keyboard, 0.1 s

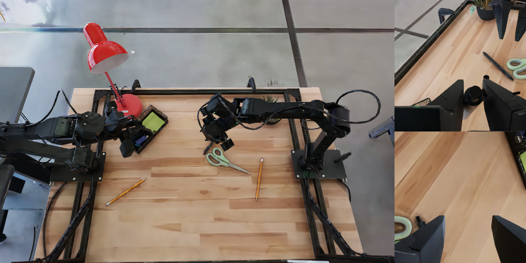R 40 875 390, -57 82 -2, -51 -33 79, 33. L -189 761 375, 78 45 44, 44 11 -89, 12. Camera 1026, 1 91 42, 100 -1 0

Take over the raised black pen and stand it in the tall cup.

R> d10 f16 w10 i2 q3 l6 L> a16 f6 w15 k4 q6 j3 x12
